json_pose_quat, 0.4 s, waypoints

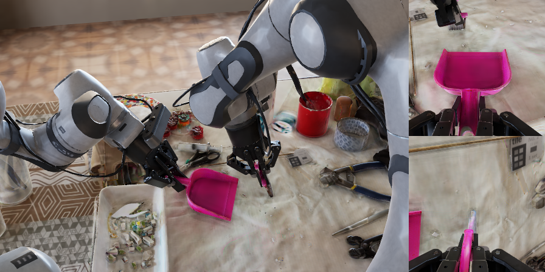R 482 -203 47, -26 -32 -91, -13 -92 36, 11. L 511 -9 42, -24 -63 -74, -94 34 0, 27. Camera -349 82 887, 76 -13 -63, -17 -99 0
{"right": {"position": [0.482, -0.203, 0.047], "rotation": [0.176, 0.974, -0.085, -0.117], "gripper": 0.011}, "left": {"position": [0.511, -0.009, 0.042], "rotation": [0.297, 0.534, -0.764, 0.205], "gripper": 0.027}}

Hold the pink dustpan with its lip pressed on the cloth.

{"right": {"position": [0.477, -0.178, 0.046], "rotation": [0.165, 0.973, -0.090, -0.131], "gripper": 0.000}, "left": {"position": [0.510, -0.009, 0.042], "rotation": [0.298, 0.534, -0.764, 0.204], "gripper": 0.000}}
